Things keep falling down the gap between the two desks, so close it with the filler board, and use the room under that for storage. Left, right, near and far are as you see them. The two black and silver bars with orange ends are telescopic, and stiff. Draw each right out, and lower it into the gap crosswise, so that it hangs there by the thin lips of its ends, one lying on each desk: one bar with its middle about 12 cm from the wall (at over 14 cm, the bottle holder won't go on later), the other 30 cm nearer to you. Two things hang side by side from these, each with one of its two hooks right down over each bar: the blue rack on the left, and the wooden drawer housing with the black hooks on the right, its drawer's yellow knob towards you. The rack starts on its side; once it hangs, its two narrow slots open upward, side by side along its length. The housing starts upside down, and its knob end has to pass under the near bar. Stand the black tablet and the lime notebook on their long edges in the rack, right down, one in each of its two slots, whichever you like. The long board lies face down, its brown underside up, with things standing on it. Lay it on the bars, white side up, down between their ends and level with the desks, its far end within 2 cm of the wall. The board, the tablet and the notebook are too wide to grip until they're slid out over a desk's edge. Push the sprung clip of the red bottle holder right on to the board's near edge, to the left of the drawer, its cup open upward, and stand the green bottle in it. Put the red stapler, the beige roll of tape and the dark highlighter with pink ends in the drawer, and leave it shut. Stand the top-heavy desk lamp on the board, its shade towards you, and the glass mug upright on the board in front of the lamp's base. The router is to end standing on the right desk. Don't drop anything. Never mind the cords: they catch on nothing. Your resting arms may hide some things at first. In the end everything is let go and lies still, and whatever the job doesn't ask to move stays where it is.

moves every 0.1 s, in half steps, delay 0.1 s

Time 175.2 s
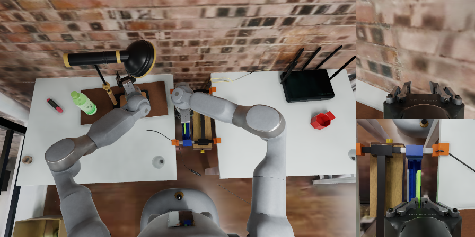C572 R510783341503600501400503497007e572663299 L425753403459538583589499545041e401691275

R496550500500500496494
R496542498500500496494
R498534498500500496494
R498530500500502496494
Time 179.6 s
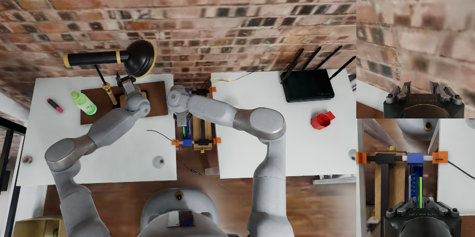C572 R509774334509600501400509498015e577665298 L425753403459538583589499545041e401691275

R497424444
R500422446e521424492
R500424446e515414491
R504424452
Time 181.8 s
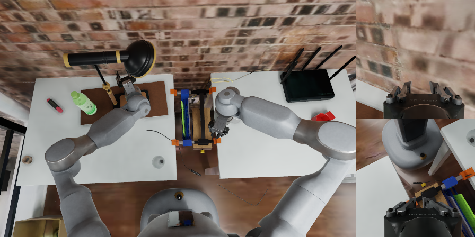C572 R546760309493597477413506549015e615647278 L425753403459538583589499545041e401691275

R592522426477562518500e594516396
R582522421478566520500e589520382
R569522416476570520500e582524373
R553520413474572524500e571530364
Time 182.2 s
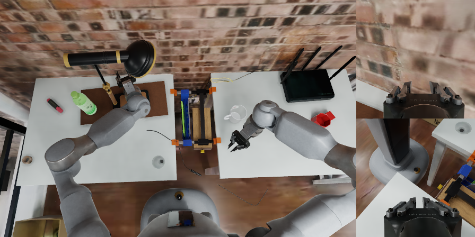C572 R563764295468590470444507582015e634651256 L425753403459538583589499545041e401691275

R537518413476574526500e560534353
R523516416476574528500e545540344
R507514419475574532500e529544341
R496512428475576534500e513548338
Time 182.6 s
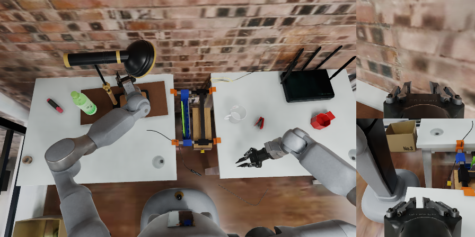C572 R570767279437575481491517598015e645658226 L425753403459538583589499545041e401691275

R484510433475576536500e497550338
R473506442475576538500e481556337
R462502455475574542500e465558344
R459498465475572542500e450558354
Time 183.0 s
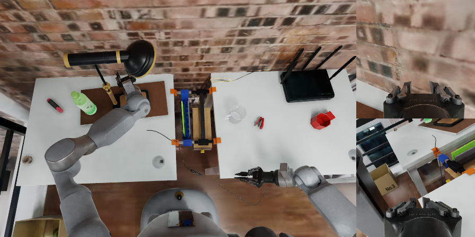C572 R567768268417554511536539585015e643668194 L425753403459538583589499545041e401691275

R456496476476570544500e434558361
R453492484478568546500e423556370
R453492492478564546500e412554383
R452488500480560546500e405552395
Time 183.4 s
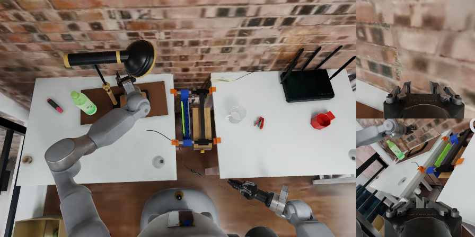C572 R560767264417532547555566551015e630680166 L425753403459538583589499545041e401691275

R452486506482556548500e400550408
R453484510484552547500e395546420
R457484516486548545500e394540432
R459480519487544543500e397536444
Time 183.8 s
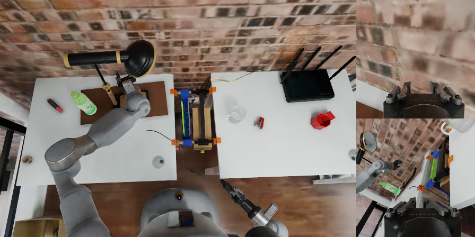C572 R552765265434515574543588521015e610689148 L425753403459538583589499545041e401691275

R464480521489540541500e402530454
R466480523491534539500e409526465
R472482522493530537500e417522473
R476482522495526533500e426518480
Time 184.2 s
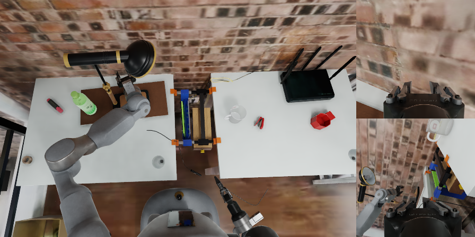C572 R545762269454505589519598505015e591695139 L425753403459538583589499545041e401691275

R479486518494520527500e437512485
R483486515496516520500e449508490
R489488511497512514500e463506493
R493492507499506510500e478506498
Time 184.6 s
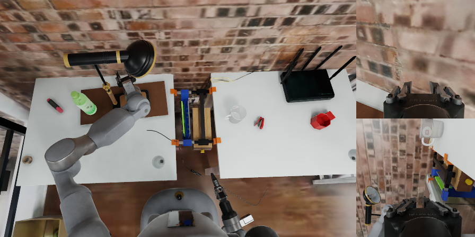C572 R542760272466501594502600499015e579698136 L425753403459538583589499545041e401691275

R498498504e492504501
hold
hold
hold
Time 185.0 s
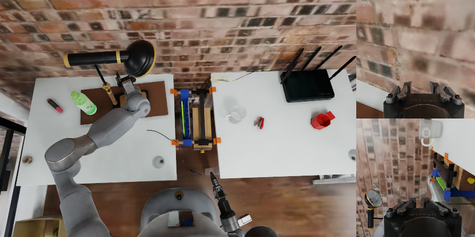C572 R541759273468501595499600499015e577699136 L425753403459538583589499545041e401691275

hold
R499528512500500500527
R498554524500500500527
R498564530502502500519
R498566530500500500505
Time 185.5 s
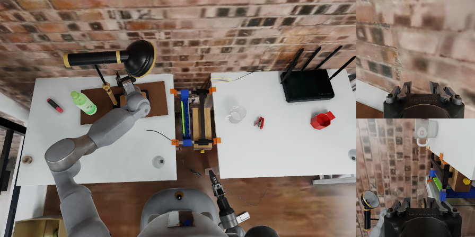C572 R541766276468500595499600499038e577705139 L425753403459538583589499545041e401691275

R498570528e499556540
R498566528
R498566528
R498568530
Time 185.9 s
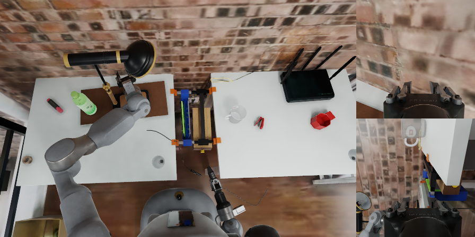C572 R541779282468500595499600499041e575716147 L425753403459538583589499545041e401691275

R498568530
R498568528
R498568528
R496564526
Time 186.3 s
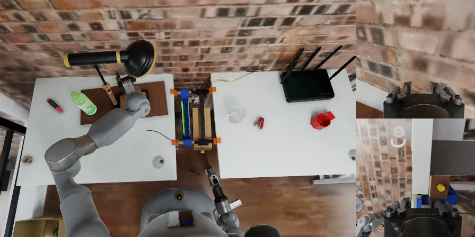C572 R541793288468500595499600499041e573725156 L425753403459538583589499545041e401691275

R497542516e476528530
R497534512e476522524
R503532514
R503530516
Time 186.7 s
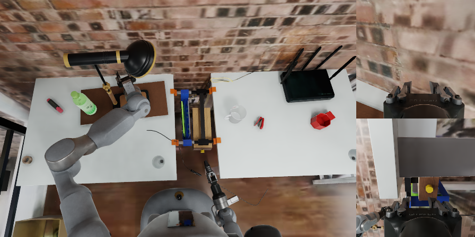C572 R540801292468500595498600499041e570731162 L425753403459538583589499545041e401691275

R501526512
R501522508
R498518506
R498514506
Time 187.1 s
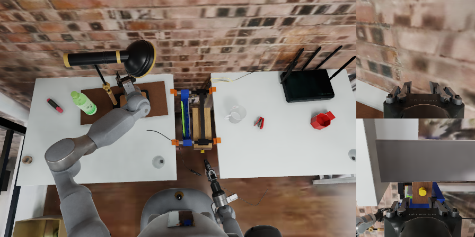C572 R541806294468501595499600499041e569735167 L425753403459538583589499545041e401691275

R497512506
R498514506e485510513
R498514504e483508511
R502508504
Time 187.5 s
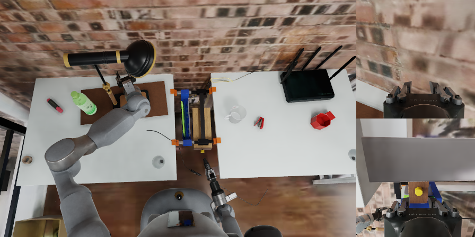C572 R540809295467501594499600499041e568736169 L425753403459538583589499545041e401691275

hold
hold
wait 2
R502496504502502500500
R502494506
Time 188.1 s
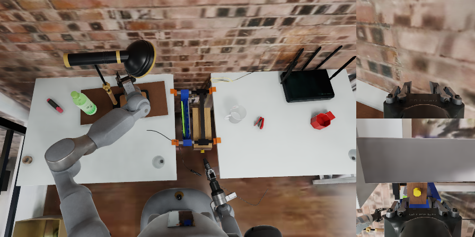C572 R540809295468500595499600499041e567737170 L425753403459538583589499545041e401691275

R494496527
R488498545
R482496556
R480500554
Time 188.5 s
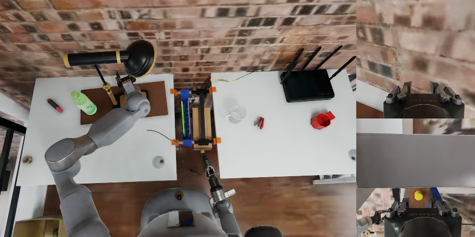C572 R539809302469500595499600500041e566738173 L425753403459538583589499545041e401691275

R485502531500498500460
R493500509500498500460
R498504496500500500471
R498500498500500500481
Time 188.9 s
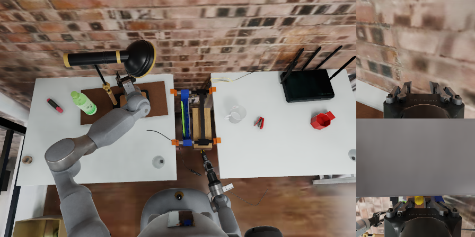C572 R537809307468500595499600500020e565740177 L425753403459538583589499545041e401691275

R498500498500500500481
R498500498500500500481
R498500500
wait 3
R498500470
R499500440
R500500422
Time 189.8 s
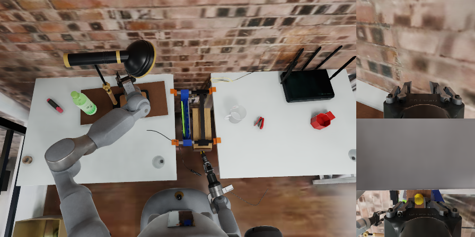C572 R537809304469500595499600500020e565739175 L425753403459538583589499545041e401691275

R500500424
R502500426
R502500426
R502500426
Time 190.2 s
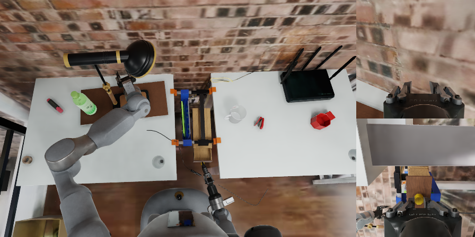C572 R537809286469500595499600500020e565734165 L425753403459538583589499545041e401691275

R502500424
R502500430
R501500440
R502502454
